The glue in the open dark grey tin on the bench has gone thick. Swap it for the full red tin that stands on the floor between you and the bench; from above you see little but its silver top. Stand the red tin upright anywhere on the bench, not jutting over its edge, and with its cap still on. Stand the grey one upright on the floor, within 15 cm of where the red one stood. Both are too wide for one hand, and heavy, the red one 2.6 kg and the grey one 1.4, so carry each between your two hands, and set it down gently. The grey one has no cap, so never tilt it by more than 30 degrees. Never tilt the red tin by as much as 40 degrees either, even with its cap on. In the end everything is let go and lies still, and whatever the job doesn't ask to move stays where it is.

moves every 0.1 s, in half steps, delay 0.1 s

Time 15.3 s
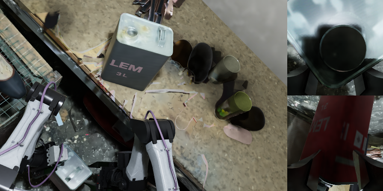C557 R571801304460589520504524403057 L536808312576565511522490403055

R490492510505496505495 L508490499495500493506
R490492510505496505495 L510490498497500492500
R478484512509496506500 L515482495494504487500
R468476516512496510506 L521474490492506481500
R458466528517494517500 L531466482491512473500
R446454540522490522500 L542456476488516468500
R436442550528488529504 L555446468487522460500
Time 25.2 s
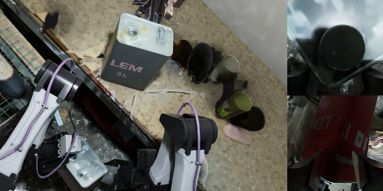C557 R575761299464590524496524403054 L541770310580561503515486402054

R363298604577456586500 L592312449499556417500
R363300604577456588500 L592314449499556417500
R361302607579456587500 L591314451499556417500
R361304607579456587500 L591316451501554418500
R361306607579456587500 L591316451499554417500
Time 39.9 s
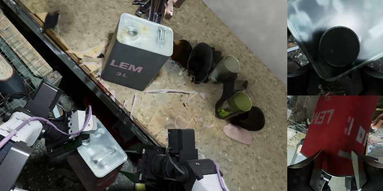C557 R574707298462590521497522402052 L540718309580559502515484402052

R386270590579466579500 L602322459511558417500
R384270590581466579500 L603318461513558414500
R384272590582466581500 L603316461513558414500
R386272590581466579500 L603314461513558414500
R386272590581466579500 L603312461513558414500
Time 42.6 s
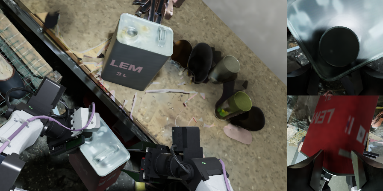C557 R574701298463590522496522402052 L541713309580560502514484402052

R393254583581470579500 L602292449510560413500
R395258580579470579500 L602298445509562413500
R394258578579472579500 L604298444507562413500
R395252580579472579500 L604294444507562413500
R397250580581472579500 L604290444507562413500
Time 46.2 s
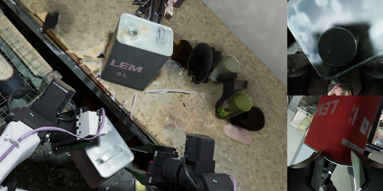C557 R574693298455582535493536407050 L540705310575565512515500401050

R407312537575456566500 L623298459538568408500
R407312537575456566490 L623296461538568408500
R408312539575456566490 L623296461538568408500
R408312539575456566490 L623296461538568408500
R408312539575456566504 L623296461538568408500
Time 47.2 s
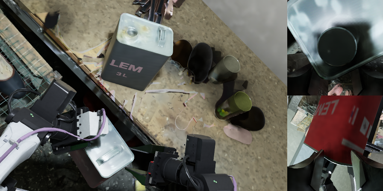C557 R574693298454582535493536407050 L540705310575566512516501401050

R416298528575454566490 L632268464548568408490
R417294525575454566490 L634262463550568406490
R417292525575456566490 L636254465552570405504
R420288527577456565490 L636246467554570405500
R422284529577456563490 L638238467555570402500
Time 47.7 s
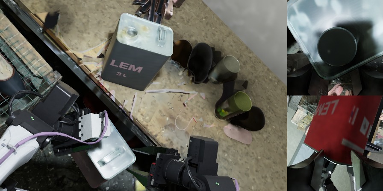C557 R575692297454581536494538408050 L541704309574566513516502401050

R422282529579456563490 L639232469557570402500
R422278530580458561490 L641224470559572402500
R425276532580458561490 L641216472563572401500
R427276532582458560490 L643212472563572399500
R427278532582458560490 L643210470563574399500
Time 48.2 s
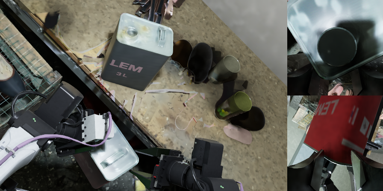C557 R577689296454580538493539408050 L543701309574566514516504401050

R426280528580458559490 L642210466563574397500
R425280526580456559490 L641208462563576397500
R425282526579456557490 L641208460563574397500
R425282524580456559490 L641206460563574399500
R425282522580456559490 L641206460563574399500
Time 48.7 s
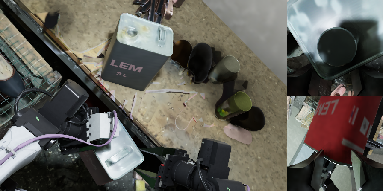C557 R579685296454579540492541409050 L545697309574565515514506401050

R426282520579456557490 L641206458563574399500
R426282520579456557490 L641210458561576397500
R426284518579456557490 L641212458561574397500
R424286518579454557490 L639214458561574399500
R424288516579454557490 L638216456559574402500
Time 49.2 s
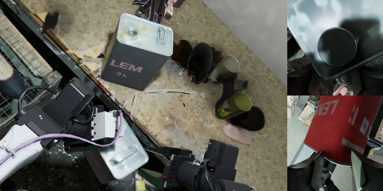C557 R580682295455579542491543410050 L547693310575565515513508401050

R424288516579454557490 L638218456559574402500
R425288514579454557490 L639220458559574402500
R425290514579454557490 L641222458557574402500
R425290514579454555490 L641224458557574402500
R425290512579454555490 L639226458557574402500
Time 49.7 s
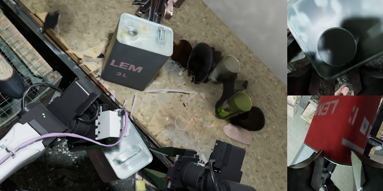C557 R581679295455578544490544411050 L548690310574565515512509401049

R425292512579454555490 L638228456555572402500
R425292512579454557490 L638224456557574402500
R425294510579454557490 L638222454557574402500
R423294510578454557490 L638222454557574402500
R423292510577454555490 L640218452559574400500
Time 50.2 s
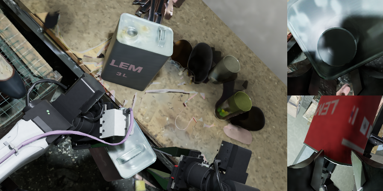C557 R583676295456577545488545411050 L549687310574565514510510401049

R425292510577454555490 L639216450559574400500
R425294510577454555490 L641216450559576400500
R425296510576454557490 L639216448557576400500
R423300510576454557490 L639216446557576398500
R423300510574454558490 L638216444557576398500
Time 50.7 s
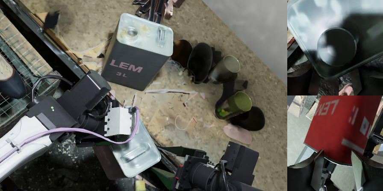C557 R584672295457577547487546412050 L551682311574565514508512401049

R423302510574454558490 L638214442557578398500
R423300510574454558490 L638212442557578398500
R423302510574454558490 L638212440556578396500
R423304510572454558490 L637214438556578396500
R423306510572454558490 L637214436556580396500
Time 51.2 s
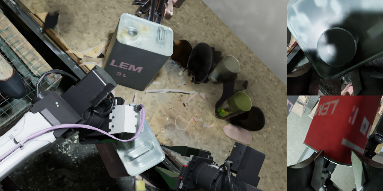C557 R585669295458576549485548413050 L553679312574565514506514401049

R421308510570454558490 L636214434554580397500
R420310508570454558490 L636216432554580395500
R420314508569454556490 L634220433554580395500
R418318507569454556490 L634224431554580395500
R418320507569452556490 L631226429554578395500
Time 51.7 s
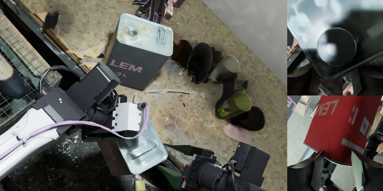C557 R586667295458576550484548414050 L553677313574566513505514401049

R418320507569452556490 L631228429554578395500
R418320507569452556490 L631228429554578395500
R418320507569452556490 L631228429554578395500
R416320507569452556490 L631228429554578395500
R416320507569452556490 L631228429554578395500
R418320509569454556490 L634226431554578395500
R421320510569454556490 L634224431554580395500
R423318512569456556490 L636220432554580395490
R425316514569456554490 L638218434554582395504
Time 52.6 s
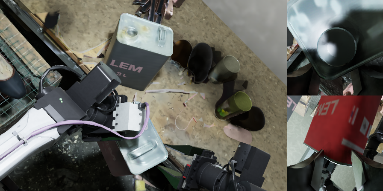C557 R586667295458576550483548414050 L554677313574566513504514401049

R428314515569458553490 L638216434556582394500
R430314515569458553490 L638216432554582395490
R429314513569460553490 L638216430554584397490
R429316513568460551490 L635218429554584397504
R429318513568462551490 L635220427553584399500
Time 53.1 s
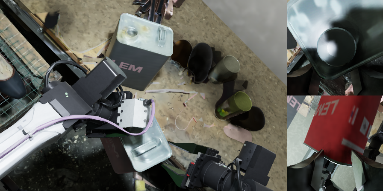C557 R588664296459575552481549415050 L556673314574566512502516401049

R431318513568462549490 L633222425551584399500
R433320512568462549490 L632224423551584399500
R433320512567462547504 L632228423550584397500
R433322512567460547500 L630230421548582398500
R433324512567460547490 L630230419549582400500
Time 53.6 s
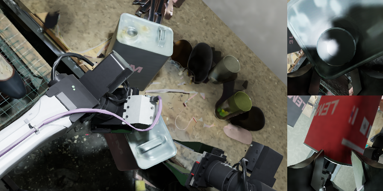C557 R589661296461575554479550416050 L557670316574566511500518402049

R431324513568460549490 L628232420547582400500
R431324511568462549490 L627232418547584400500
R431324511568460549490 L627232418547584400500
R431324511568460549504 L627232416545584400500
R431324511568460549500 L627234414545582400500
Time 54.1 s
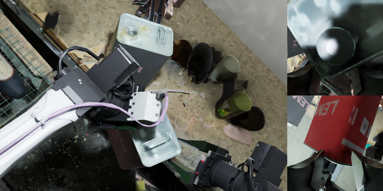C557 R591658297461574555476549416050 L560666317574566509496518402048

R430324509570460548490 L626236412545582400500
R432326508568460549490 L628238410542582399500
R433328510567460547490 L628240410542582399500
R433328512566462547504 L627240408541582399500
R433330512566462549500 L627242408541582399500
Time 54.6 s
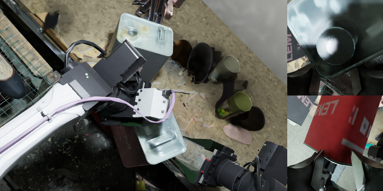C557 R592655297462574556474550417050 L562664318575566509494519402048

R433330512566464549490 L629242405541584401500
R433332512566464549490 L629242403539584401500
R433332514564464549504 L628242401539584399500
R433332514564464549500 L628242399539582399500
R435334514564466549490 L628244397537582400500
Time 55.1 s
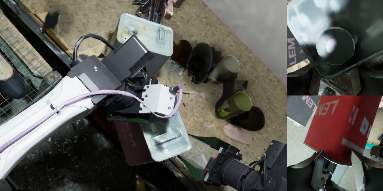C557 R595653298463574556472549417050 L564662320575566507492519402048

R435336514564466549490 L630244397537584400500
R434336516562466550504 L629246395537584400500
R434336518562466550500 L629246395536582398500
R434338518562468550490 L629246393536582398500
R434340516562468552490 L629246391537584400500
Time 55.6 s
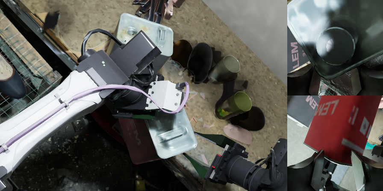C557 R597651299464574556472549417050 L567660321575566506491518402048

R434340518562470552504 L630246391537584400500
R434340518562470552500 L628246389536584398500
R430342517562468552490 L626248388534584398500
R428342517560468552490 L623248384534584398500
R426344518563468554504 L619250385534582398500
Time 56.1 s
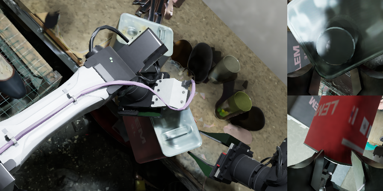C557 R600650300466575556470548418050 L570659322575566504490518402048

R423346514563468554500 L617252383534582398500
R421348512563468554490 L615252381536582398500
R421348514563468554490 L615252381534582398500
R419348515563468554504 L615252381536582398500
R421348514563468554500 L615252381536582398500
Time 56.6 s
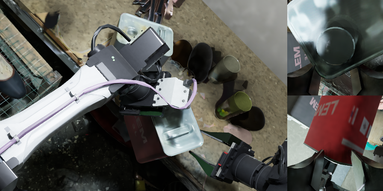C557 R600650300466575556470548418050 L571659322575566504490518402048

R421348514563468554490 L615252381536582398500
R419348515563468554490 L615252381536582398500
R420350517561468554504 L615256385534580398500
R420350519559466554500 L616258387533580401500
R420354521557464555500 L619264393533578401490
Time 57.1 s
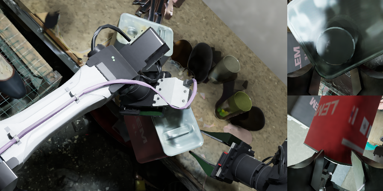C557 R600650300466575556470548417050 L571659322575566504490518402048

R419356525555464555500 L621268396531576401490
R420358527553464555500 L622270400531576401490
R418358527553462555500 L625270406530574399504
R418358531553462555500 L625264408532572399490
R416358532553462555500 L626260410534572396493
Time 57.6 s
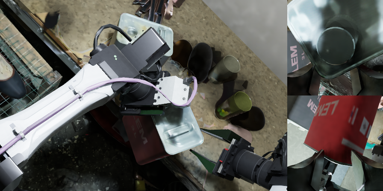C557 R602651302464577552472544415050 L571661323574567503492513401048

R417358534553464555500 L626254412537572394493
R417358534553464555500 L627250414539572393493
R417362534553466555500 L629248413539572393490
R419364533551466556500 L631248415539572391490
R419366535549468556500 L633246415539572391490
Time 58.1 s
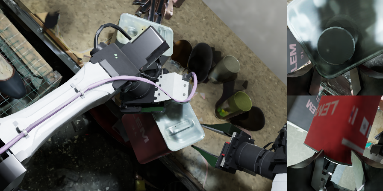C557 R603651305461579548476542412050 L571661324574567504496511401047

R419366537549468556500 L635242416541572391504
R419366535547470558500 L636240418541572391500
R419366535545472559500 L637240416541574391500
R421366535546472561500 L639236418543574390490
R419364533546474561500 L639234418543574390490
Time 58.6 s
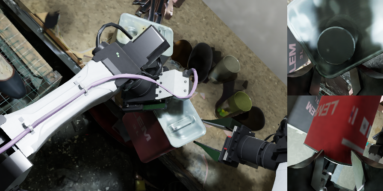C557 R605652308460580544480539410050 L573663326574567505500508400047

R419364533546476563500 L639230418543574390504
R419362533544478563500 L641228417543574390500
R419362533544478565500 L643226415545574390500
R419364533542480565500 L645224415545576390500
R418364531542480565500 L645224413545576390500
